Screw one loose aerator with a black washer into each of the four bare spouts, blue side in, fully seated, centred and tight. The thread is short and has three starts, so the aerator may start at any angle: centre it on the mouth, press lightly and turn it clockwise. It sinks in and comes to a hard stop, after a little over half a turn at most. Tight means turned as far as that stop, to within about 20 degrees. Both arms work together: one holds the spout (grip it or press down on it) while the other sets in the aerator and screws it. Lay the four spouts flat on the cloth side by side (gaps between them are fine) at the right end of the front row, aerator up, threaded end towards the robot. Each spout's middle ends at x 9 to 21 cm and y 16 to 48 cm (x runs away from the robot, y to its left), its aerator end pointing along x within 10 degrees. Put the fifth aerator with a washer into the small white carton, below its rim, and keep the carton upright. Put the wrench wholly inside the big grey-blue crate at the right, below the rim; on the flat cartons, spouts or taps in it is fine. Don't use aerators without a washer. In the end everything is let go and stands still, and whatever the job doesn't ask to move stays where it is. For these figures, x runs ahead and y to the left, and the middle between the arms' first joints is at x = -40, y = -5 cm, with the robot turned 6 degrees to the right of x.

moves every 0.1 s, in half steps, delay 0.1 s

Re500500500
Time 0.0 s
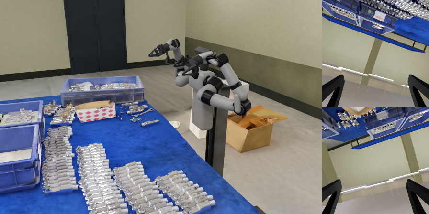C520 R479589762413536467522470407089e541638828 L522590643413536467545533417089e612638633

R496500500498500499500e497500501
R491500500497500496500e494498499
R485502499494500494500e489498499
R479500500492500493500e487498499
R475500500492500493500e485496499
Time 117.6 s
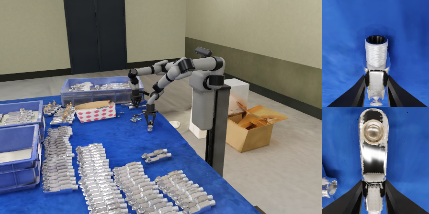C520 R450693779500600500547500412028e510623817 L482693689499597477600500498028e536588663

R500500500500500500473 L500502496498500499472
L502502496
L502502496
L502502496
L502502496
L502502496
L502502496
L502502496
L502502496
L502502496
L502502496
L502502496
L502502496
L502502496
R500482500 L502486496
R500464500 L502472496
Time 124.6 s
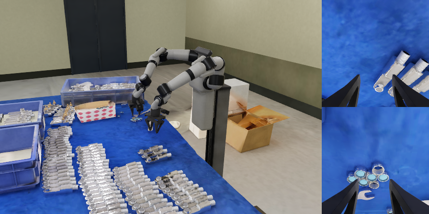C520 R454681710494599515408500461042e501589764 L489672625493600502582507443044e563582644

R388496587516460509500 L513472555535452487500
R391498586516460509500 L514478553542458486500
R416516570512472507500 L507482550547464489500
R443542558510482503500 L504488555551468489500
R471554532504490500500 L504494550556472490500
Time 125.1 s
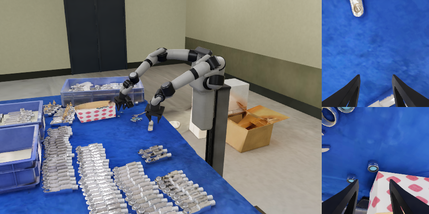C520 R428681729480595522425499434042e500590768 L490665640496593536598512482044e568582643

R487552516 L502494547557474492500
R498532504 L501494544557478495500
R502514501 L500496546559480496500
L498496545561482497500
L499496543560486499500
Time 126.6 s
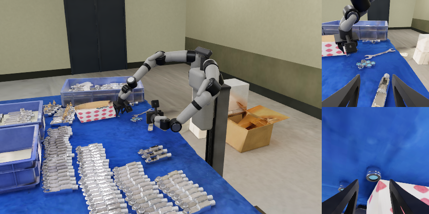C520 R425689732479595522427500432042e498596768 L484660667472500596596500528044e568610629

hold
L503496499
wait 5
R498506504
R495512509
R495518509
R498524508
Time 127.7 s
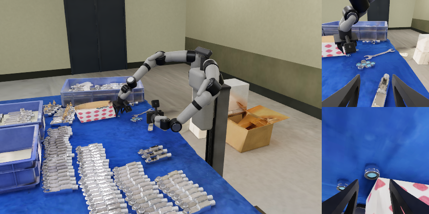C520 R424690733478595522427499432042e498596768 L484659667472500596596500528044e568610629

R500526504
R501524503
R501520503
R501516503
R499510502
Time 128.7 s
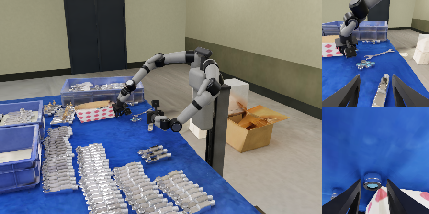C520 R423695734478595523427500432032e496599768 L484659667472500596596500528044e568610629

R503502499500500500486
R502500501500502500487
R502500501500502500488
R503500499498500499493
R503500499498500499493
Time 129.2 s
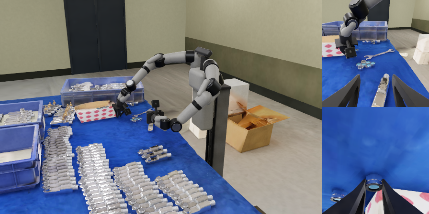C520 R423695734478595523427500432021e496599767 L484659667472500596596500528044e568610629

R500500500500500500493
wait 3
R502482496
R506464494
R515430485496498500490
R517404482494498503490
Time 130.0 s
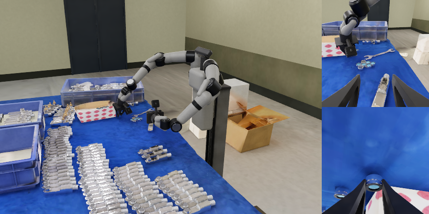C520 R425691733479595522428500431021e498597769 L484659667472500596596500528044e568610629

R531404469475488509490
R548418454458478514490
R557438454451474514490
R555452457449476513490
R558462457448474512490
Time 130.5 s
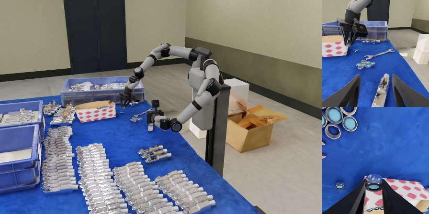C520 R436672720469594488442471424021e507584782 L484659667472500596596500528044e568610629

R559466455448474512490
R559472455449474513490
R558476452448474515490e512522548
R561486451449472513490e501530539
R564490451448472512490
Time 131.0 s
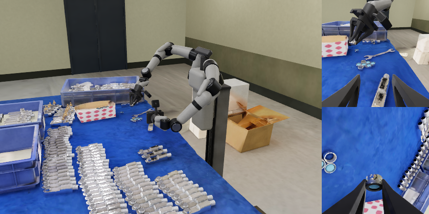C520 R451664707468572439466431436021e513585795 L484659667472500596596500528044e568610629

R561486447447474514490
R566490447449472513490
R567496448450472511490 L496500511
R571498446450470511490e461602522 L494500524
R568500446453470511490e468648546 L489500533
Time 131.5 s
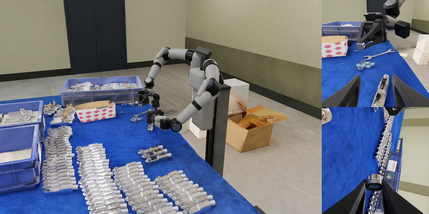C520 R469660690483527405493404474021e507600799 L484659668471499596596500529044e568609629

R556508460455476507490 L488502534
R544528483468484501490 L488500539
R539526487479488497490 L489500537
R523510492489494499490 L493500521
R505500496 L494502511
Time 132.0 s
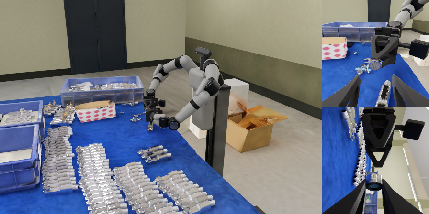C520 R478661684495502400500400498021e504626805 L482659674471499596596500529044e566609630

R504496497 L497502505
R501494498 L498502504
R501494498 L497502505
R501496498 L498502504
L498502504
hold
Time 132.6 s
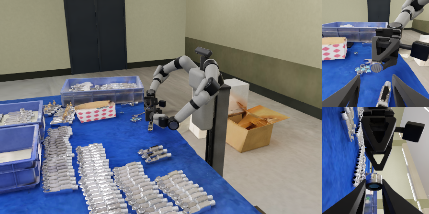C520 R478661684496501400499400499021e504628805 L482659675471499596596500529044e566609630

hold
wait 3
L495504518502502501500
L491506536
L490504543
L493502537
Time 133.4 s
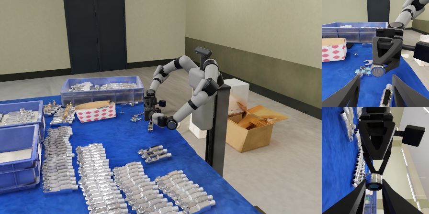C520 R479661683496501400500400499021e504628805 L480660679472499596596501528044e564610631

L495498522
L498498512
L500500504503500499494
L501500503503500499494
L501500503502502501489
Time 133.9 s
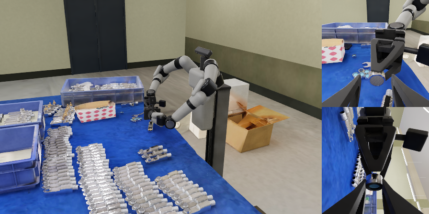C520 R479661683496501400500400499021e504628805 L479660683472499596596501528040e563610631

L501498503502502501489
L500498500501500498489
L501500498501500498489
L503500499500500500489
L502502501500500500489
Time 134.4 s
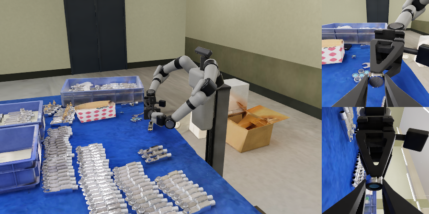C520 R478661683496501400500400499021e504628805 L479660683472498596596501528023e562610631

L500500500500500500494
L500500500501500498494
L500500500500500500494
L502500501500500500505
hold
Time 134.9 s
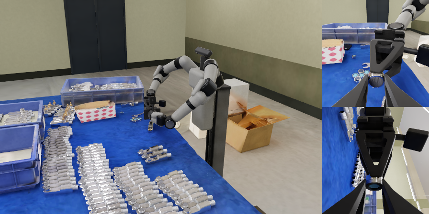C520 R478661683496501400500400499021e504628805 L479660683472498596596501528022e562610631

hold
R500500500500500500522
R500500500500500500522
R500500500500500500516
L497502496
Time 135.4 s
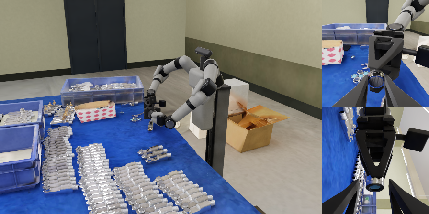C520 R478661683496501400500400499041e504628805 L480659684473498596596501527022e562610631

L497502496
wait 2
R493500521
R488502543501500498500
R488520564507508474500 L499504497492496493500
R493536571513514452500 L500506496484492487500
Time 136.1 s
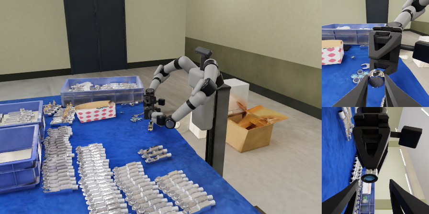C520 R477659688495500400498400500042e506628808 L479660684472499596596499528022e563609631

R503540557517514441500e538482544 L500508491472486476500
R507540545518516439500e534488537 L499506486464482471500
R514542537515516435500 L498506483457480467500
R512546536518516434500 L498506483453478465500
R509542537518518434500 L500504484452478462500
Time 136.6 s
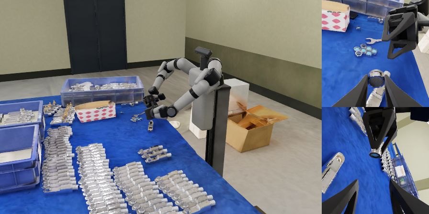C520 R478668700487517402447415492042e513622817 L480666682463534586588483544023e568595635

R510538535517518436500 L500506484452478462500
R510536535518516439500 L496506486452478462500
R510538535519516437500 L499510497455480462500
R510538535517518436500 L499510497455480462500
R511536534517518436500 L500512496455480462500
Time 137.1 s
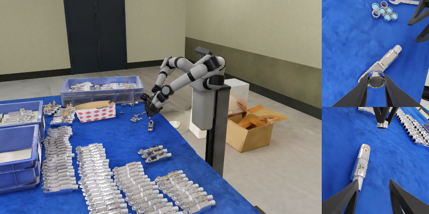C520 R481677708488538408409460495042e518615820 L481671676470578554567477570023e567581644

R513540523514514441500 L495512493454482463500
R513542509513512448500 L494512490456482464500
R507542483508508468500e477516480 L498522495461484467500
R500538466503502490500e467530473 L497530496464486471500
R498516471 L497542501479492484500
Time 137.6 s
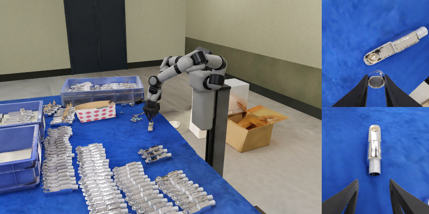C520 R484687710497551414400500503042e517614819 L482675673494598517546488588023e552577656

R497502489 L498552508492498493500
R494506506 L500534504
R494506506 L499512497
R494506506 L493500501
R495504504 L491498500
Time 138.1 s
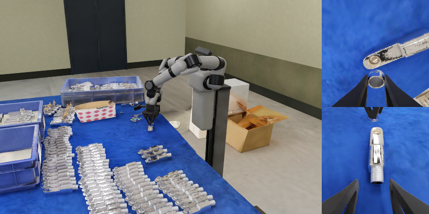C520 R484688707498550413400500502042e514617817 L483683673501599510544490589023e544582659

R498502504 L493498501
L493498501
L496498500
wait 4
R498508487 L498508499500500500490
R497518473 L497518501
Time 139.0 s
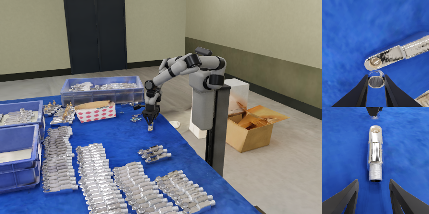C520 R483689707497551414400500503042e514617816 L482683673499599510544491589023e544582659

R498518462 L498524504
R501516462 L502528505
R501510478498500499460 L503518504
R500504491498500499460 L502508501
R499500497500500500474 L503504499
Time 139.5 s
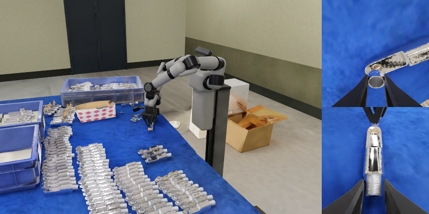C520 R483692701497550414400500503024e511623813 L481686674499600510544492589022e542584659

R499500497500500500481 L502504501
R498500499500500500481 L502504501
R498502499500500500481 L504504502
L502504501
hold
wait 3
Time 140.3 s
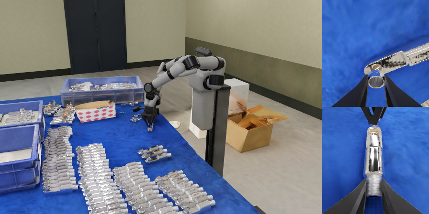C520 R483692701497550414400500503020e510623813 L481687674499599510544491589022e542584659

L502506501501500498504
L502514501
L502516501
L500514500
L498512499
L501514503
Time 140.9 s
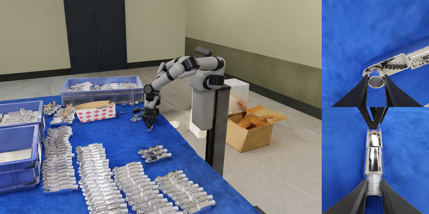C520 R483692701497550414400500503020e510623813 L481689674500599511543490590023e541586659

L501508503
L500504500
L500504500
L502504501
L501504503
L501504503
L502504501
L502504501
L501504503
L501504503
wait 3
L502504501499514502500
L502504501501530503500
L500504500500550504500
